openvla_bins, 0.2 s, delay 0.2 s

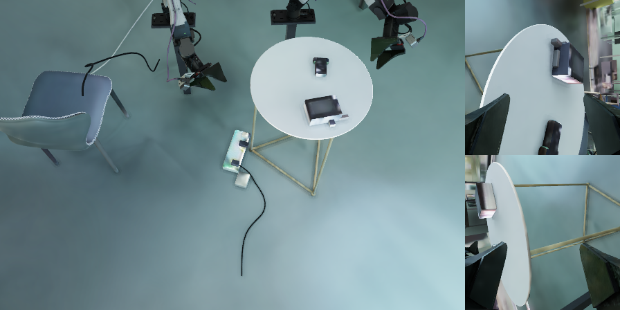R -61 -287 1782, 58 81 12, -52 25 82, 87. L 574 -368 1738, -17 98 -9, -53 -16 -83, 87. Camera 2195, -2 -44 -90

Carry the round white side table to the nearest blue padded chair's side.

142 137 135 124 145 122 255 139 130 146 120 111 131 255
